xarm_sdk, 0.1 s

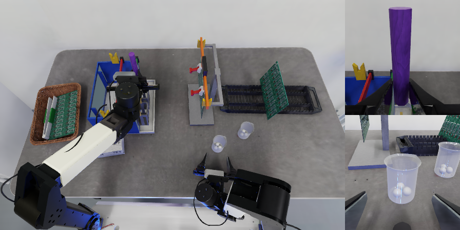R 253 -141 48, 97 -14 -19, -14 -99 0, 78. L 472 163 282, 98 6 -19, 6 -100 0, 18. Camera -7 5 870, 47 4 -88, 4 -100 -2
right.set_servo_cartesian([253.1, -141.3, 48.5, -178.8, -79.3, -9.3])
right.set_gripper_position(723)
left.set_servo_cartesian([472.3, 163.5, 282.1, -179.7, -79.1, 3.0])
left.set_gripper_position(165)

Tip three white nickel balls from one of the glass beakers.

right.set_servo_cartesian([253.2, -141.2, 48.6, -178.5, -79.3, -9.6])
right.set_gripper_position(722)
left.set_servo_cartesian([472.3, 163.6, 267.7, -178.7, -79.6, 1.8])
left.set_gripper_position(2)
